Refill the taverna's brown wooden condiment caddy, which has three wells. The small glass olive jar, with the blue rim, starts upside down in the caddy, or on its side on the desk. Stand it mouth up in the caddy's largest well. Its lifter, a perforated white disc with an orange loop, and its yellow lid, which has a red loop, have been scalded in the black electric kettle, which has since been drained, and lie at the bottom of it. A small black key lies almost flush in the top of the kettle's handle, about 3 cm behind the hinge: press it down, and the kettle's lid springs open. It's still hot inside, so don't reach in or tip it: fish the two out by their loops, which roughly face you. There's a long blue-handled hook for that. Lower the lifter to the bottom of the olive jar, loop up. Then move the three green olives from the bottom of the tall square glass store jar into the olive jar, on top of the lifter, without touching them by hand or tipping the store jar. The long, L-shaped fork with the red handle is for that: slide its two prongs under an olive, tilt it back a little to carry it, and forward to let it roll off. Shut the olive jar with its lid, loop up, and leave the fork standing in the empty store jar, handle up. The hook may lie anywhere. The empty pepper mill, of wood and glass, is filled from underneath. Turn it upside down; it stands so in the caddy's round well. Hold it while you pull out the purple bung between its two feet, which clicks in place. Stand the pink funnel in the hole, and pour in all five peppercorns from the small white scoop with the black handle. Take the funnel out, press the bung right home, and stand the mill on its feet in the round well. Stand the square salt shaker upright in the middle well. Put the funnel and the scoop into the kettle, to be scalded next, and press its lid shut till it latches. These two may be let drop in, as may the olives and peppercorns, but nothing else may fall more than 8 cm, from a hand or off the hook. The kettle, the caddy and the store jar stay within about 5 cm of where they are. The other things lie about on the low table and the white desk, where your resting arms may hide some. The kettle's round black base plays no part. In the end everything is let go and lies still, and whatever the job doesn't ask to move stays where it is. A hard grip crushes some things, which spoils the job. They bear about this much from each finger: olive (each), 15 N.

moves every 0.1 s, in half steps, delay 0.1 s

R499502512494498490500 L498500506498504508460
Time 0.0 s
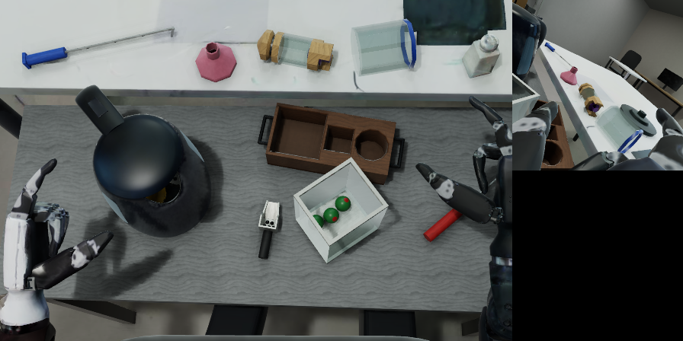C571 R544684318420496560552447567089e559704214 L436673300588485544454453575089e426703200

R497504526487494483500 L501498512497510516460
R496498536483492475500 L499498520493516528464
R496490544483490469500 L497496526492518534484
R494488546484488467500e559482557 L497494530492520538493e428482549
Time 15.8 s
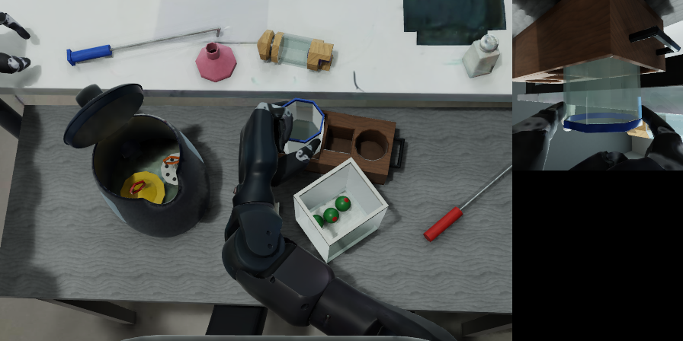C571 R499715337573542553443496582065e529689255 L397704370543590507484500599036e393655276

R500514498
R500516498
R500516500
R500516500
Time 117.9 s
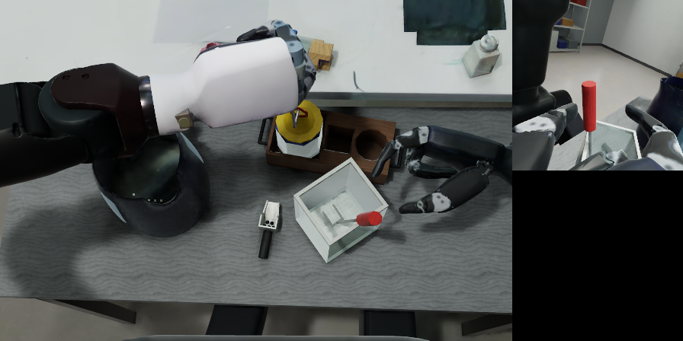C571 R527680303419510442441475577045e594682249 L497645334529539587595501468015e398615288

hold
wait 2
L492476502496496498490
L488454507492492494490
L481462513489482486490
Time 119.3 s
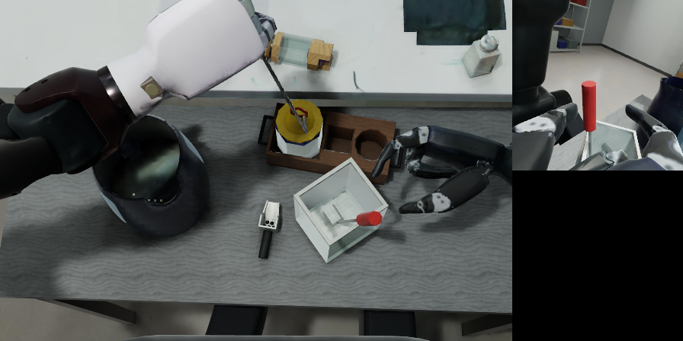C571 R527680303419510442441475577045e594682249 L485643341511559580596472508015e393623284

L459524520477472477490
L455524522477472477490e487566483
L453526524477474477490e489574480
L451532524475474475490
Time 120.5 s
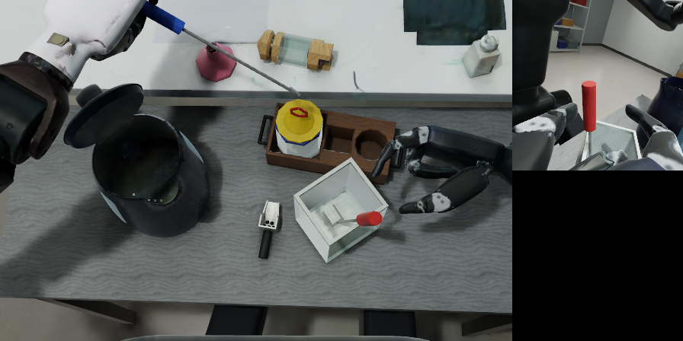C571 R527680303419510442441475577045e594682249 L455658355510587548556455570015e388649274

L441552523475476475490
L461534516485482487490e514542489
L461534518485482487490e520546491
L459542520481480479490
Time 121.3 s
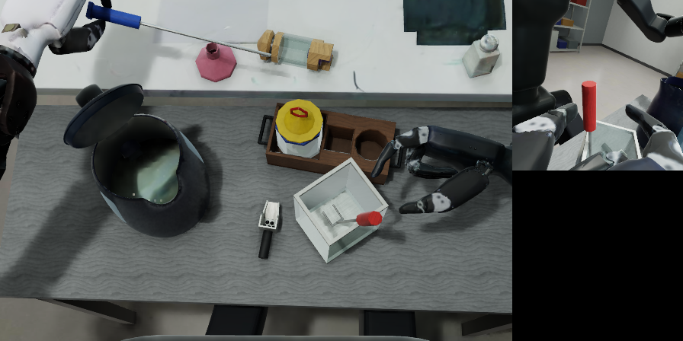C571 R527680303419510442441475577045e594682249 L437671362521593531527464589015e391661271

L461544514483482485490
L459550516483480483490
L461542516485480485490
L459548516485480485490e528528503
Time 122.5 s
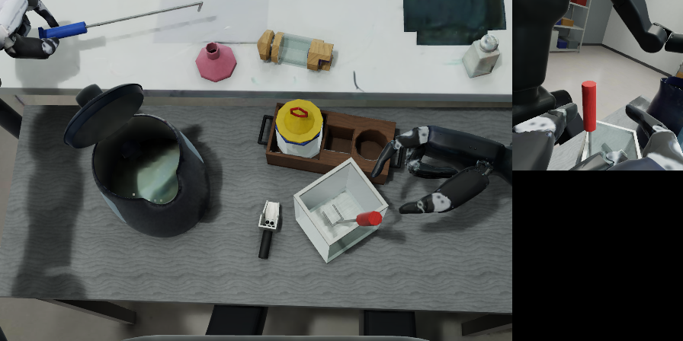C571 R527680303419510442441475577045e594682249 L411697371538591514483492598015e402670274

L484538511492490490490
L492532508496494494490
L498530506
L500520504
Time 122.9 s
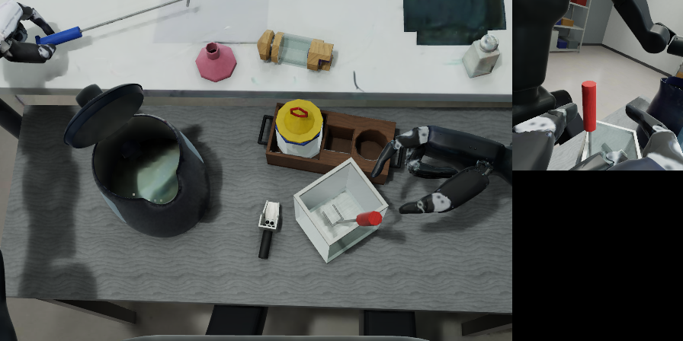C571 R527680303419510442441475577045e594682249 L408704372542590512477498597015e405669276

L502516502
L504514504
L506516504
L506518502
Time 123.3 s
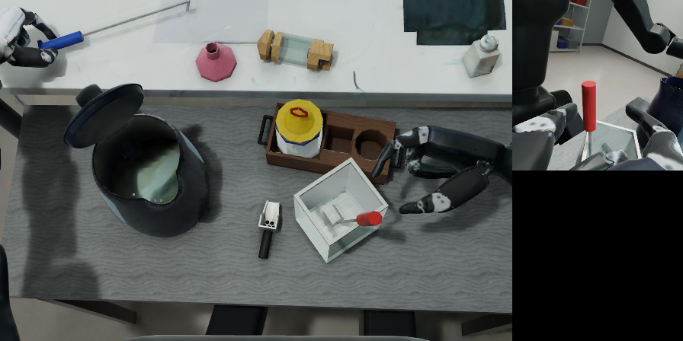C571 R527680303419510442441475577045e594682249 L407708373542590512476499597015e406669277

L504516502e516508503
L504516502e516508503
L508514502
L506510502
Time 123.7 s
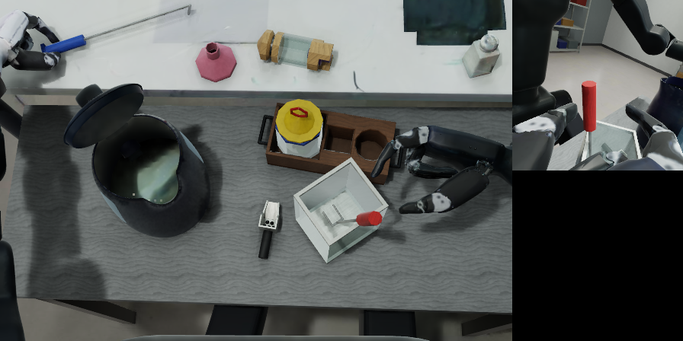C571 R527680303419510442441475577045e594682249 L407711373543590512476499597015e408670277

L504502502
L504500502
hold
hold
hold
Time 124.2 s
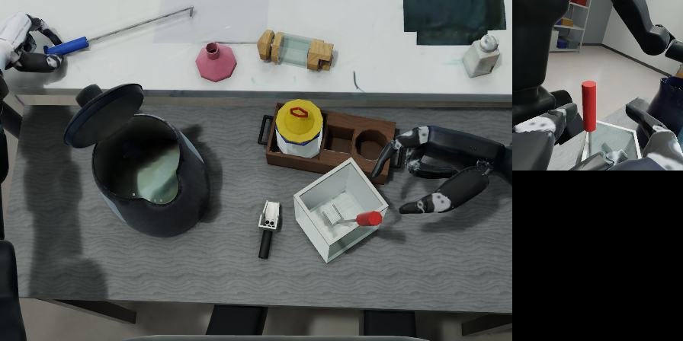C571 R527680303419510442441475577045e594682249 L408712373543589511476499597015e408671277

hold
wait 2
L500500500500498500540
L500500500500498500540
L500500500500500500539
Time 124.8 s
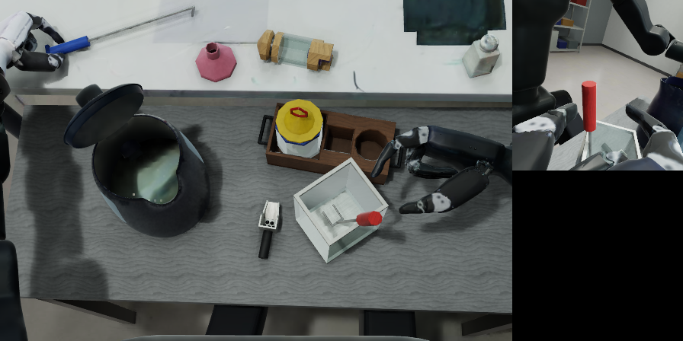C571 R527680303419510442441475577045e594682249 L408711373543589512476499597030e409671278

L498502500500500500519
L498500500500500500510
hold
hold
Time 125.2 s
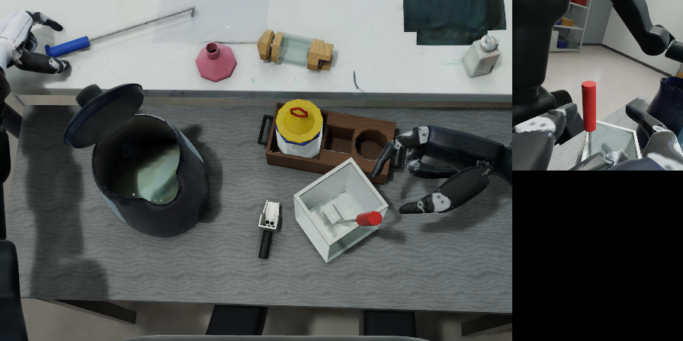C571 R527680303419510442441475577045e594682249 L408711373543589512476498597057e409671278

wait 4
L494464498
L488428497
L512400501500508506500
L540392508500514510500
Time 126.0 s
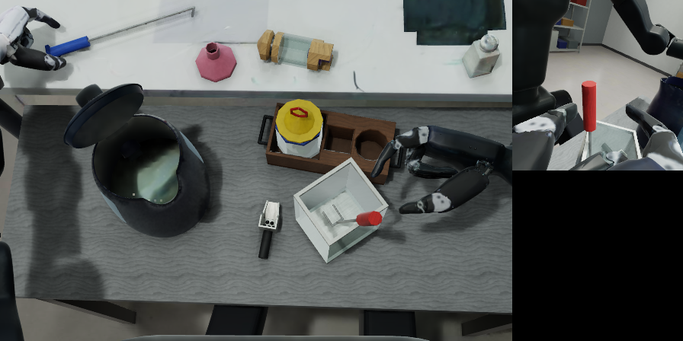C571 R527680303419510442441475577045e594682249 L409705372544590510477501597058e407670278

L571392513501518514500
L585400514501520514500
L595406516501522514500e542468544
L601410517501522516500e554464550
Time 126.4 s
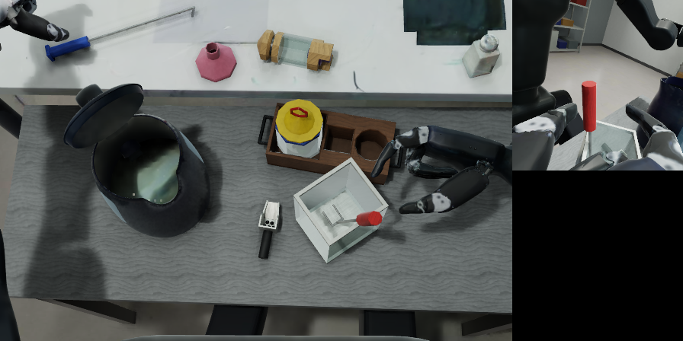C571 R527680303419510442441475577045e594682249 L419687373536593503487501599058e408663282

L615416521501520514500
L613420523501518516500
L603440519499516516500
L591452518499512514500
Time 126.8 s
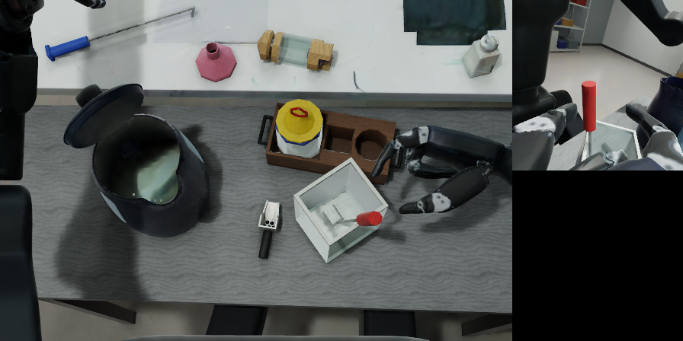C571 R527680303419510442441475577045e594682249 L435675376526596499498502600058e417657290

L581464516497510514500e570464533
L555476509498506508500e555480521
L566482507498510506500
L570490507499510512500
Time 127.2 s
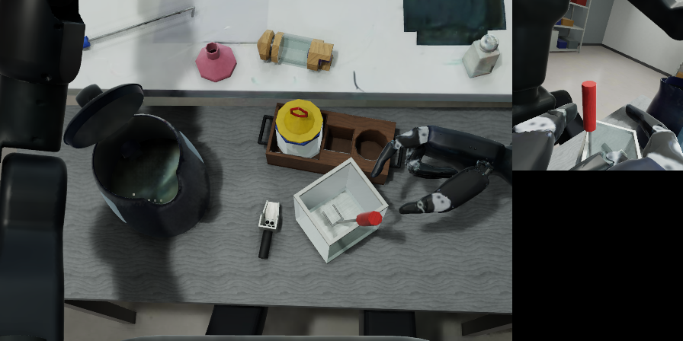C571 R527680303419510442441475577045e594682249 L451667379517598496504503600058e429650296

L578490508499510516500
L564492505498508510500
L560506499500508510500
L560524493503510514500e552518498
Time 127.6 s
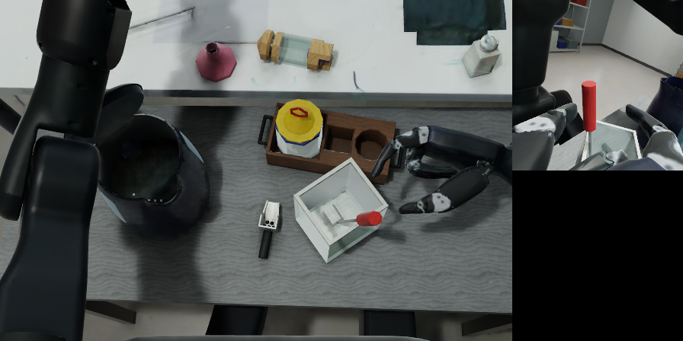C571 R527680303419510442441475577045e594682249 L463667380509599494510505599058e438647299

L570534491503512516500e560526493
L563530487498510508500
L547538486500510508500
L537550482504508510500
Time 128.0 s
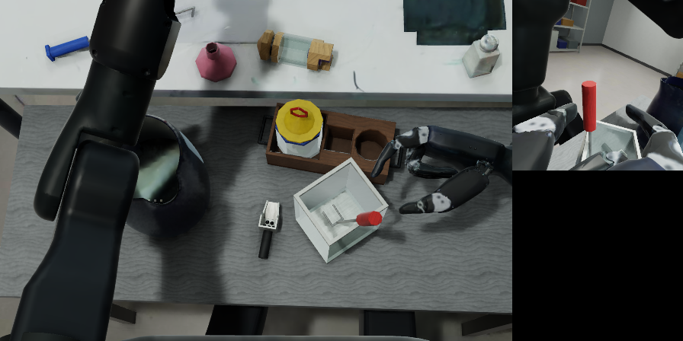C571 R527680303419510442441475577045e594682249 L473671379500600496515504599058e447650298

L541566476505510512500
L537552478500508508500e533544478
L533550480500508506500e535544476
L539556476502508504500
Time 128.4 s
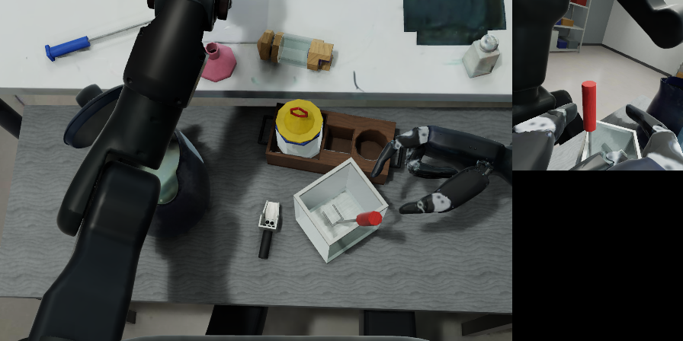C571 R527680303419510442441475577045e594682249 L478680376492600499519503598058e450658295

L539560474502510506500
L531556477500508506500
L521542483502506506500
L519534487502504504500
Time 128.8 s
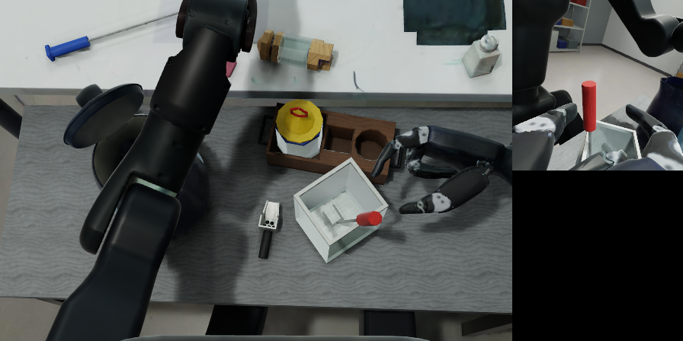C571 R527680303419510442441475577045e594682249 L484689372488599501523502597058e454665291

L517530487500504504500e527524481
L516524489e527522481
L520522489500504498500
L514518491
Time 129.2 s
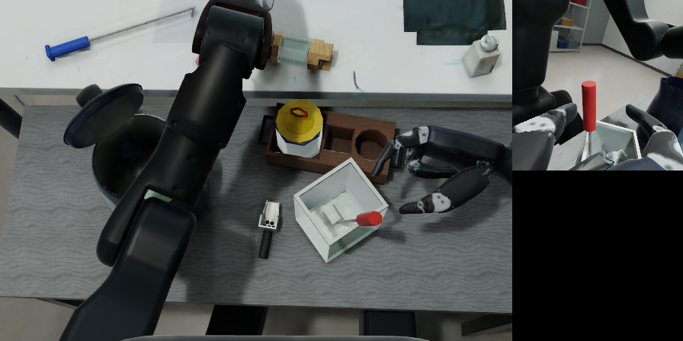C571 R527680303419510442441475577045e594682249 L486693371485599502525501597058e458668288

L508518494500502502500
L510516494500504504500
L512512493
L508510496e514510489
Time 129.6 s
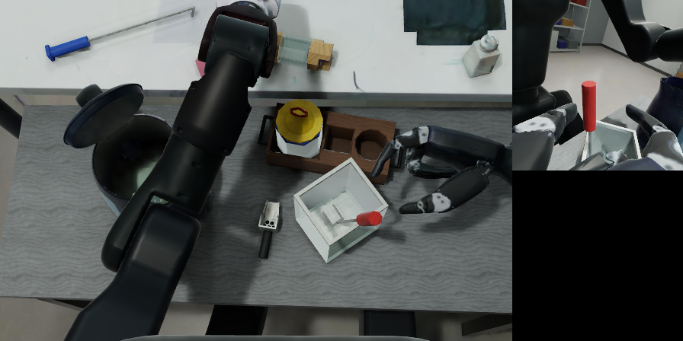C571 R527680303419510442441475577045e594682249 L487696370485599503526501597058e459670287

L506506498e512508491
L506504498
L504504498
hold
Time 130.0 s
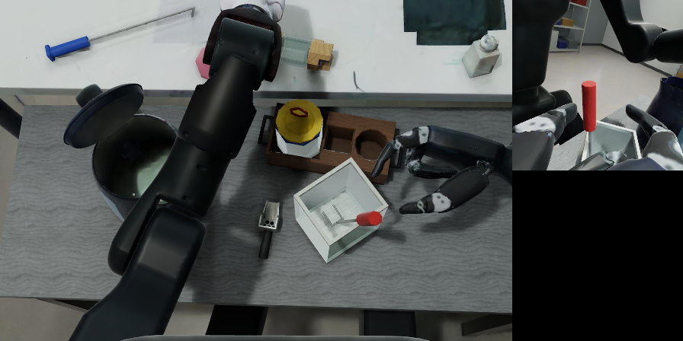C571 R527680303419510442441475577045e594682249 L488696370484599503527501596058e460671286

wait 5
L498518500
L496532502
L496540498
L496526498498502500500
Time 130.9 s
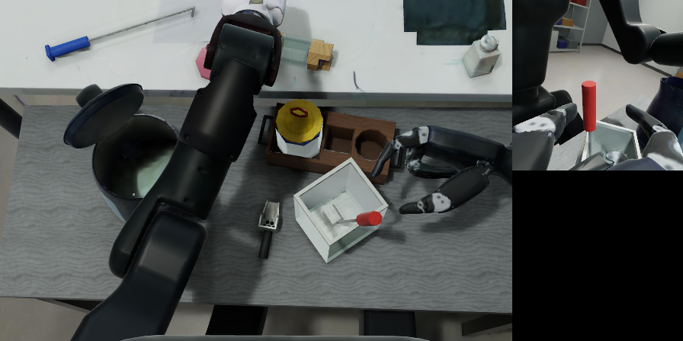C571 R527680303419510442441475577045e594682249 L488699370484599504528500596058e460672285

L498520498
L498518500
L496520500
L494518500
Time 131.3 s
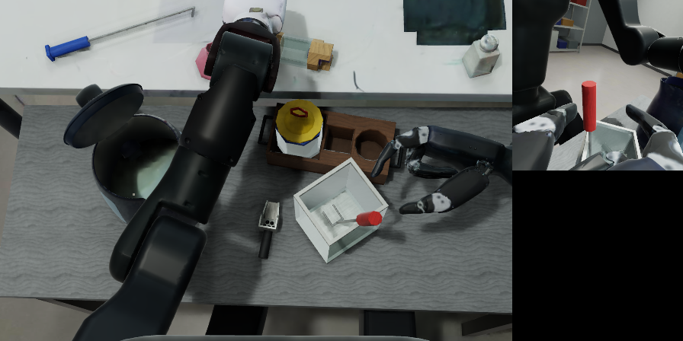C571 R527680303419510442441475577045e594682249 L488704370484599504529501596058e460673284

L496516500
L498516500
L498516500
L498510498
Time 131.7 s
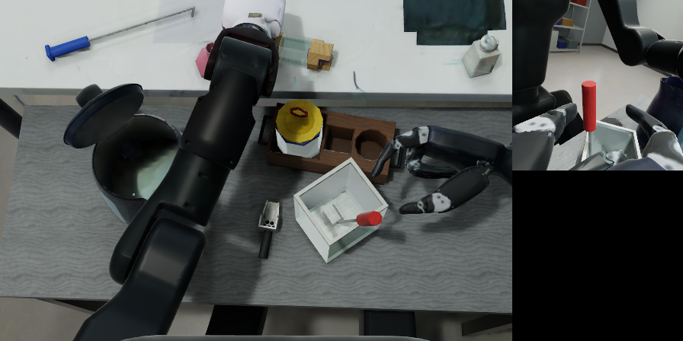C571 R527680303419510442441475577046e594682249 L487707370484599504529501596058e460674284

L500504498
hold
hold
hold
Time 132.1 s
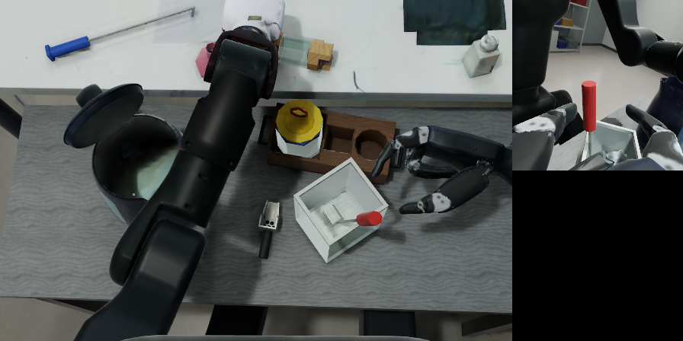C571 R527680303419510442441475577046e594682249 L487708370484599503529502596058e460674283

L500498500502498500460
L500500500500498500460
L500500500500500500461
L500500500500500500464
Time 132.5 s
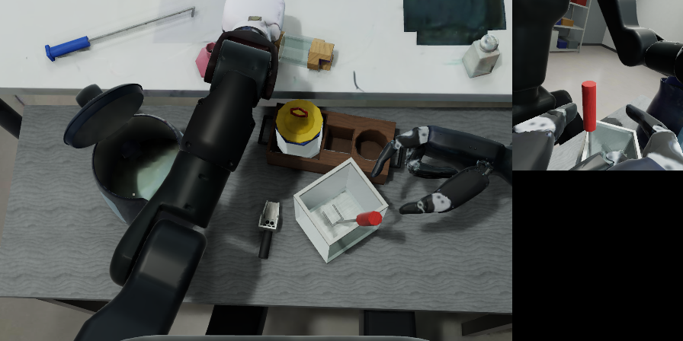C571 R527680303419510442441475577046e594682249 L487708370484599503528501596041e460674283

L500498500500500500464
L500498500500500500464
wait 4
R518474499506508496515 L500470500
R536448500514516493515 L500440500
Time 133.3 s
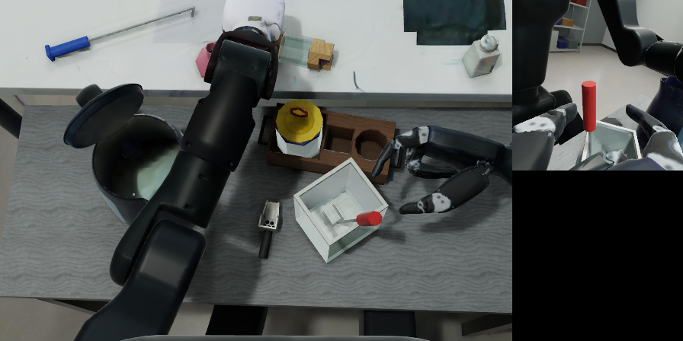C571 R528680303419510442442475578048e595681248 L487708369484599502528502596041e460674283

R542424504522522489509 L512416495502502492490
R537420510521526485500 L526400493503506486490
R527422513519524487500 L535428480501508478490
R519426515518522489500 L543458474499510472490
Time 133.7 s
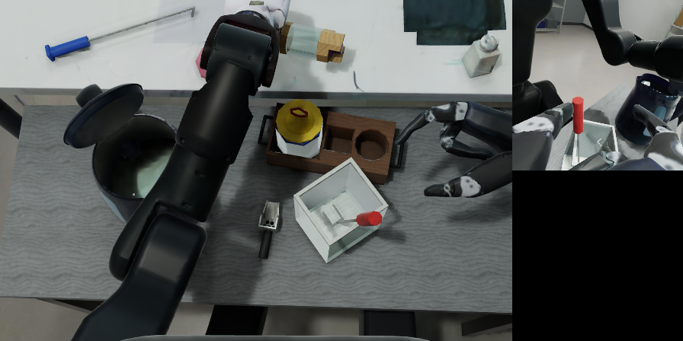C571 R534665306412521458453469583056e603676245 L491696366491600501531502595041e460672284

R513442513514518491500 L537482472497508474490
R509440516512518493500 L535492470495508476490
R509432522512520495500 L541488468495510474490
R507432520512520497500 L539486470497510474490
